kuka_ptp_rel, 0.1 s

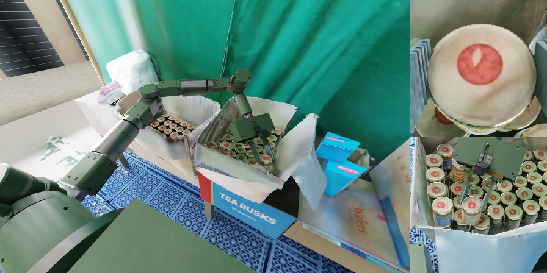R joints 45 40 -12 -99 145 56 -26, 478 -191 485, 23 80 -55, 96 -28 0, 86. L joints -9 81 6 -65 -153 79 80, 522 5 194, -53 -60 -60, -77 64 3, 48. Torso joints 566. Base. Head 29 40. Camera 131 30 583, 67 37 -65, 46 -89 -3

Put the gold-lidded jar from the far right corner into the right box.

L: GRIP(9.1)
